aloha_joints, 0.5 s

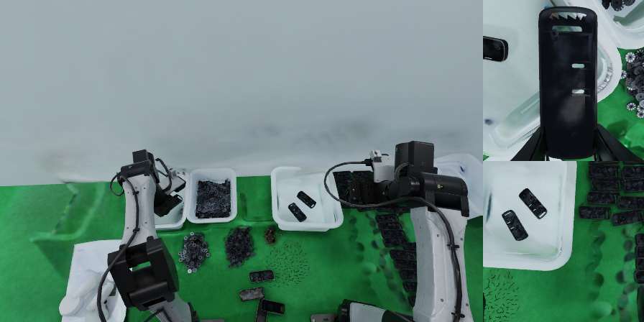R joints -13 76 99 -84 -6 -10, 274 -273 306, 49 1 -87, -1 -100 -1, 98. L joints 16 100 92 -74 1 52, 337 324 158, 14 2 -99, -59 -80 -10, 30. Camera -55 77 884, 62 -2 -78, -4 -100 -1
[0.275, 1.744, 1.600, -1.286, 0.016, 0.914, 0.31, -0.222, 1.329, 1.720, -1.459, -0.109, -0.180, 1.00]

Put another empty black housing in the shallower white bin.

[0.331, 2.075, 1.660, -1.139, 0.005, 0.800, 0.00, -0.222, 1.329, 1.720, -1.459, -0.109, -0.180, 1.00]
